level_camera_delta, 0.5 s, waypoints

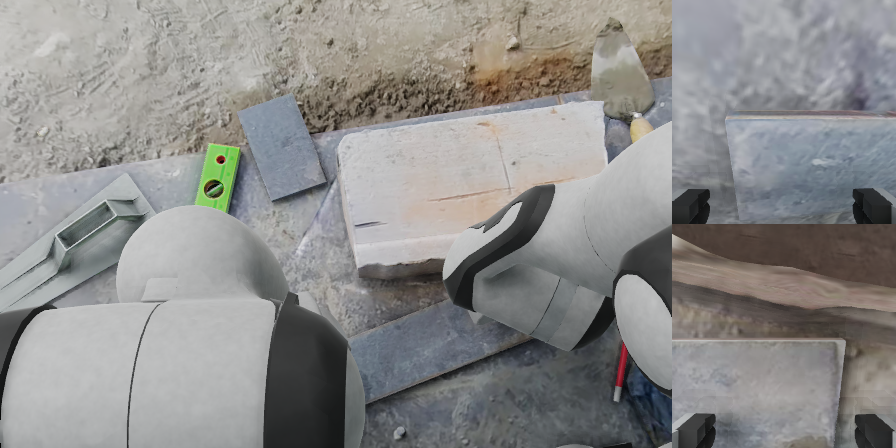R 264 1033 206, -7 98 -18, 93 13 34, 78. L -61 1028 86, 30 86 -40, 90 -11 42, 78. Camera 1059, 0 96 30, 100 0 0

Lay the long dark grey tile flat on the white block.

R500509502500500500500 L501513504499500499500
